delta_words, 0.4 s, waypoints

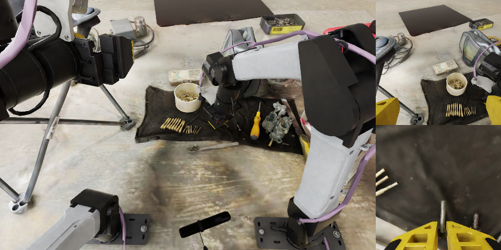R 93 531 420, -7 99 9, 82 1 58, 7. L -147 187 317, 26 32 91, 96 0 -27, 79. Camera 567, -1 79 61, 100 1 0

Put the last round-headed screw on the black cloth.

R left 5 down 10 away 6 tipaway 3 open 19 L right 0 tipaway 0 open 1
